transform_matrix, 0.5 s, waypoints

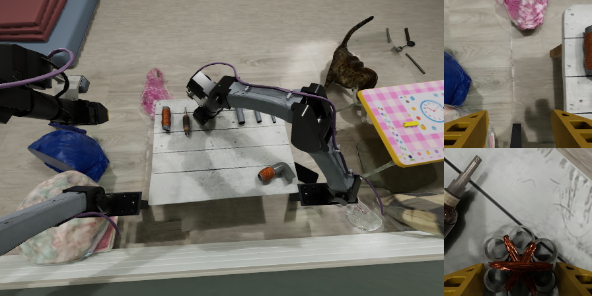R 347 54 25, 29 28 -92, 68 -73 0, 55. L 255 385 182, 40 1 -92, 1 -100 -1, 50. Camera -24 14 615, 34 -4 -94, -5 -100 2
right matrix: 0.671 0.684 0.288 0.347 0.626 -0.730 0.275 0.054 0.398 -0.004 -0.917 0.025; gripper: 0.055
left matrix: 0.916 0.008 0.402 0.255 0.005 -1.000 0.009 0.385 0.402 -0.006 -0.916 0.182; gripper: 0.050

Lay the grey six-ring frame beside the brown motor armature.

right matrix: 0.687 0.664 0.297 0.349 0.612 -0.748 0.256 0.052 0.392 0.006 -0.920 0.017; gripper: 0.015
left matrix: 0.916 0.007 0.402 0.255 0.004 -1.000 0.009 0.385 0.402 -0.006 -0.916 0.182; gripper: 0.051
